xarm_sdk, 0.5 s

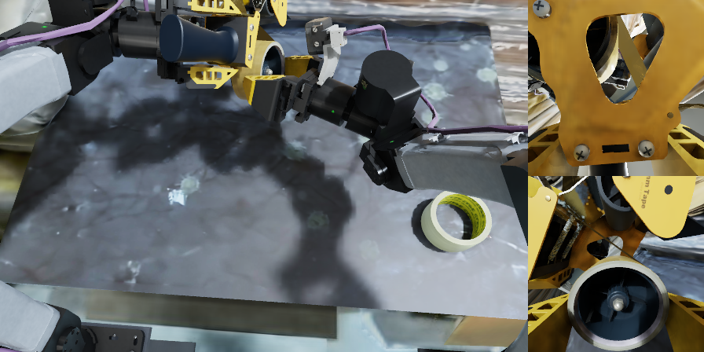R 395 40 191, 43 90 -3, 76 -38 -53, 88. L 377 81 276, 4 -99 -12, 74 -5 67, 62. Camera 27 -7 663, 40 8 -92, 7 -100 -5
right.set_servo_cartesian([395.0, 40.2, 191.2, -92.8, -58.0, -23.3])
right.set_gripper_position(800)
left.set_servo_cartesian([376.8, 81.1, 276.3, 99.9, 47.0, 9.6])
left.set_gripper_position(563)

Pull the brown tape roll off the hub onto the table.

right.set_servo_cartesian([388.0, 30.2, 198.2, -95.6, -58.3, -21.9])
right.set_gripper_position(770)
left.set_servo_cartesian([376.5, 80.8, 275.9, 99.8, 47.1, 9.5])
left.set_gripper_position(199)
